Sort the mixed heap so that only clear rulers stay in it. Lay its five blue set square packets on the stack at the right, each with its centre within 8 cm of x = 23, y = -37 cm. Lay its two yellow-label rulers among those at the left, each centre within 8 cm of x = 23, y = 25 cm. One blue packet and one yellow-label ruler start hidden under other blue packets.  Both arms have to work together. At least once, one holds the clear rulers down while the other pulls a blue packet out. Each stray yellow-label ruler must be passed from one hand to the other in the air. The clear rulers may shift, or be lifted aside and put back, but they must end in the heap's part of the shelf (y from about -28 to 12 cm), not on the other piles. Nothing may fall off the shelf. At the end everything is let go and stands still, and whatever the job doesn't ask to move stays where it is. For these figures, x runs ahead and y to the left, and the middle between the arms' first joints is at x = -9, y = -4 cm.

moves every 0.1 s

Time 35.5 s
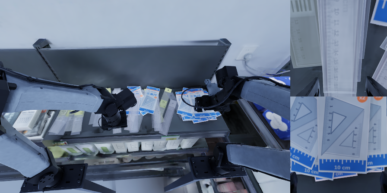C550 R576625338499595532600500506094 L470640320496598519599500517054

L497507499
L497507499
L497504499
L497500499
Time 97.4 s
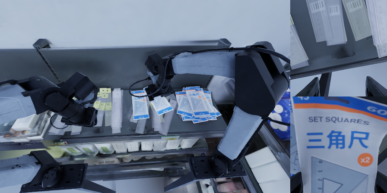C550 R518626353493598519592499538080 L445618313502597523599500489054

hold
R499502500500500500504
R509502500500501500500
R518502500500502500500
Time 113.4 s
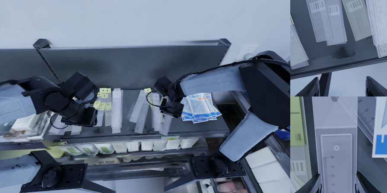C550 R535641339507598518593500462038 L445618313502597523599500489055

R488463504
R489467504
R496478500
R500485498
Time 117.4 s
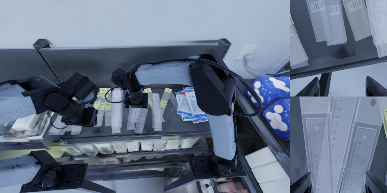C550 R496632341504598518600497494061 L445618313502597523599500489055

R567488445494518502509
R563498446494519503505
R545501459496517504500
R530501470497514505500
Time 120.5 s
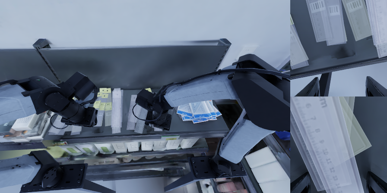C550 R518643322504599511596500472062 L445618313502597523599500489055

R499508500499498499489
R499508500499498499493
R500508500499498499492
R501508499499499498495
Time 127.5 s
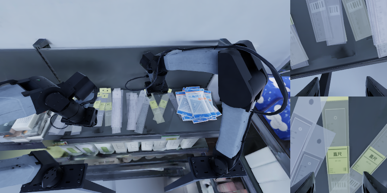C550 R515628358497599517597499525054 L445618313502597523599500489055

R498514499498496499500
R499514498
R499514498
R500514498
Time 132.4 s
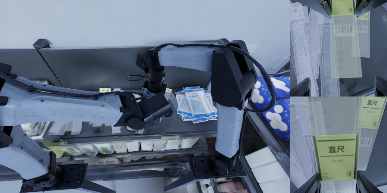C550 R513624348500600496596499472040 L505619324516580558596501472074

hold
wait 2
L501503501
L502505503
L505511507500499500500
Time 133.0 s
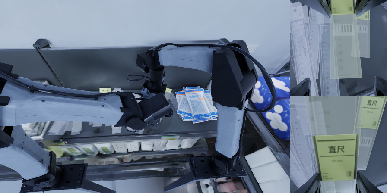C550 R513624348500600496596499472040 L505620324516580558596501472074

L508516511
L509517512500498500500
L509513513
L506505512501498498486
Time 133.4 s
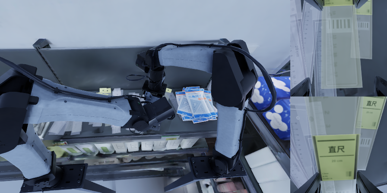C550 R513624348500600496596499472040 L507626325514581557596503472071

L504501510501498498486
L503499507501499498475
L502499506501499498482
L501499506501499499481
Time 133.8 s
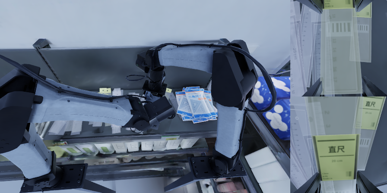C550 R513624348501600496596498472040 L508627326514581558596502473042

L500500506501499499490
R498501500 L501499505501499499493
R498501500 L501499505501499499493
L501499505501499499493
L501499505
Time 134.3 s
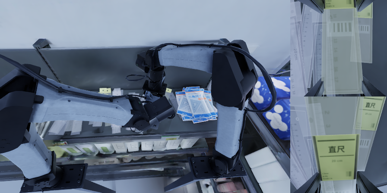C550 R513624348501600497596498472040 L507627326514580558596503473040

L501499504
R499500499499500501523 L502499503
R500500498499500500523 L502499502
R501493498498500500514
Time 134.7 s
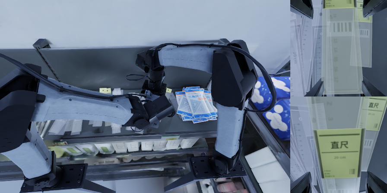C550 R512624348500600497596499472062 L508626328515579559597501474040

R502486499 L499500498
R502477500 L487501496499499501490
R502471502 L475501496
R504477500 L449501494499495501504
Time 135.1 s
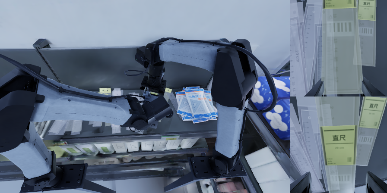C550 R511618349498600498596502472062 L504628328513580559597502475040

R507486498498500497500 L430497494500493500500
R508495496497500497500 L420492493500491499500
R507498497498500497500 L419492494501491498500
R510503502500501497500 L418496493501491499490
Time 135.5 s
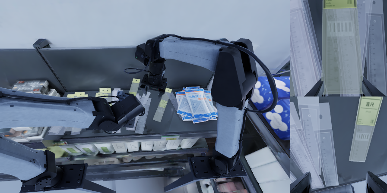C550 R511616349499600497596500472062 L479626326508580560599501486040

R515507506502502497500 L416500492500492500490
R530522517507505496500 L415501493500492501504
R544534527512508494500 L413501493501491502500
R548535534516509493500 L413507493501491503490
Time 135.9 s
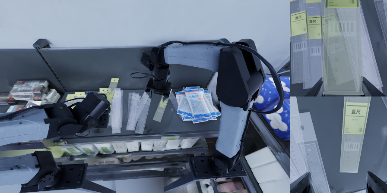C550 R520624350503600499594497466062 L452625324505579561600497496041

R543532539519507494500 L414513493500491504490
R526518534517503496500 L431525494500492505490
R515507527513501498500 L449534496500496505490
R506498520510499499500 L477535498501501503490
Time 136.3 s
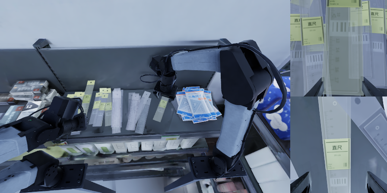C550 R528632357506599510592499461062 L428633323493580560599500512041

R505497512506499498500 L495533499501506501490
R506497506504499497500 L507520503503508499490
R507498504503499497500 L509511506504506498490
R508498504502499497500 L507503506505505498515
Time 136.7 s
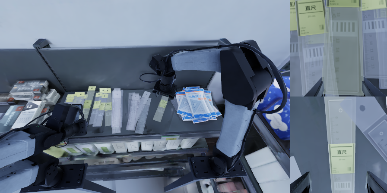C550 R528631359505599513592500461062 L427640322494580560600501509042

R508498503502499497500 L506501504504504499515
R506498502501499497500 L505498500502504499511
R505499501 L504495498500503500500
R504499501 L503483497500503500500
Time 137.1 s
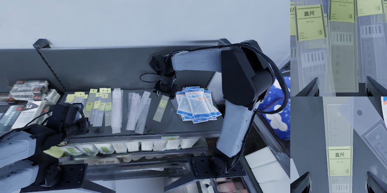C550 R529631359507599514592499462062 L428639323494579561600500508054

R502500500 L503472497499503500500
L502469497
L501478493497503501500
L500495489494503502500
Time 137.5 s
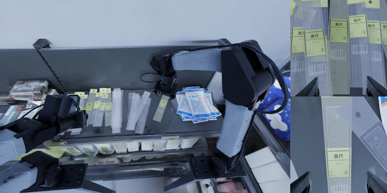C550 R530631360508599514592498462062 L429627326496575565600498508054

L500505488494503502500
L501506490496503501500
L502503493497503501500
L502502495498503500500
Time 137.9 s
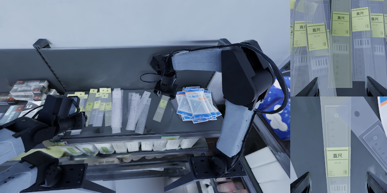C550 R530631359508599514592498462062 L428628324495578563600500508054

L502502496498503500500
L502501497
L503500498
L502500499
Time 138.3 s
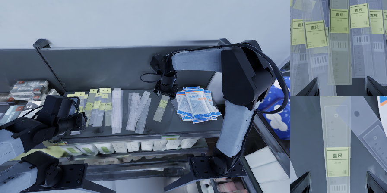C550 R530631359508599514592498462062 L428629323496579562600500507054

hold
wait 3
R500504500
R500508500
R500518499
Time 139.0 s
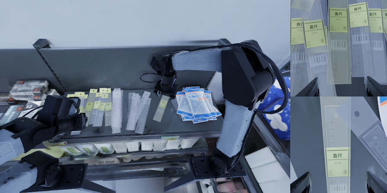C550 R530631359508599514592498462062 L429629323497579561600500506054

R500528498500499501500
R500534498 L501499500
R499535499 L503499500
R498531501 L516496500500502500500
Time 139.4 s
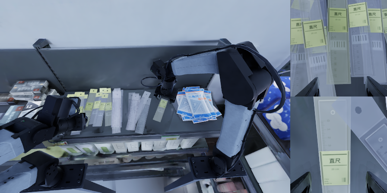C550 R530638359508599515592499462062 L430629323498579561600500504054

R498529501 L530493499500503500500
R499524500 L548488498500504500506
R499520499 L558485497499503501506
R500518498498498499493 L563483498500501501507
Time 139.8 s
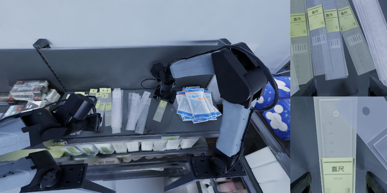C550 R530641360507598516592500462061 L449625322507580559599500489061

R501516497497498499493 L563483499500500501500
R502516495497498499491 L562486501501499500506
R502516495497499498494 L563489502501500500500
R502516495497499498491 L565492505501501500506
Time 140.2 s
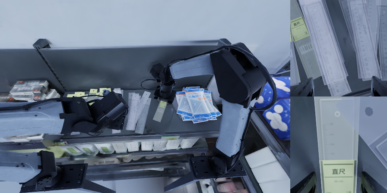C550 R530642360507598516593500463049 L474620321511582557598500481068

R501513496497499499494 L566496506500503501500
R502510496498500499491 L565498507500504502505
R502510496498500499493 L564500507500505502500
R501508496497500499492 L549501504500504503500
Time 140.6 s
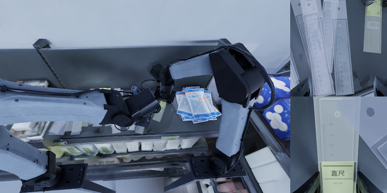C550 R530643360507598517593500463041 L499618324517582555596498473073

R501506496497500499494 L534503502500503503500
R497502497497498499493 L513505499500501504500
R493499498497497499494 L502506498500500504500
R488493500498495499504 L496507498500500505500
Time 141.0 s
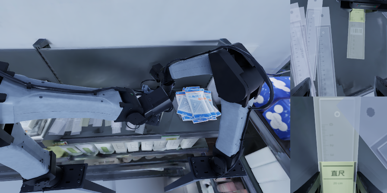C550 R529643360507599515593499463040 L506618325518581555596498471073

R483487500498492500500 L495507498500500504500
R478473497499492500500 L496507498500499504500
R475460496500493501500 L496507499500499504500
R473451493501495501500 L496506499500499504500
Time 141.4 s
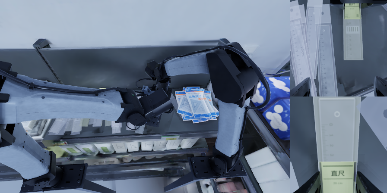C550 R523638359507599514595497470040 L506619324517582554596500471073

R472448489501497501500 L496503500
R477454489 L498500501
R483460490 L499498501
R493471493501503501500
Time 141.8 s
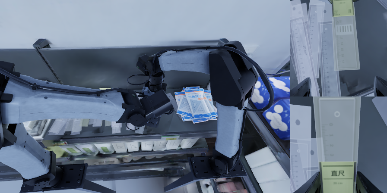C550 R516629357506599514597497475040 L505620324515582555596502471073

R498477496501503501500
R499481498502503501500
R498481500503502502500
R496481502503502503500
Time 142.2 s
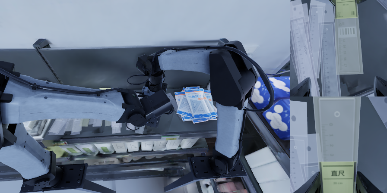C550 R516629356508599512596495474040 L505620324514582555596502472073

R496481502504502503500
R496482502504502503500
R497486501503501502500
R498490501
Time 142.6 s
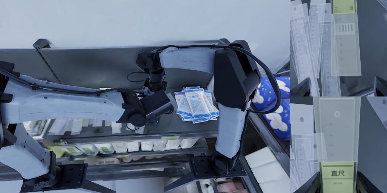C550 R515624356506599515596498472040 L505620324514582555596502472073

R500497501
hold
R502501500
R502501500
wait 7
L502502502
L503505504
L505511509
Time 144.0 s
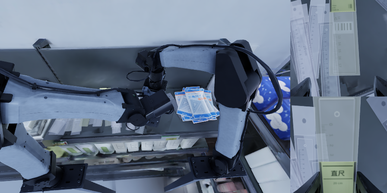C550 R515624356506599515596499472040 L505620324515582555596502472073

L507517514
L508519515
L507517516
L506511512500501498487
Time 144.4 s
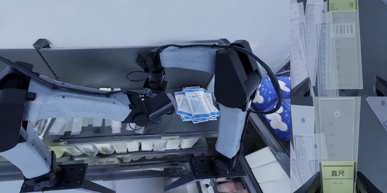C550 R515624356506599515596498472040 L507625327513582555596503472070

L505507508500501498487
L504506505499501498475
L502507504499501499481
L500507503499501500481
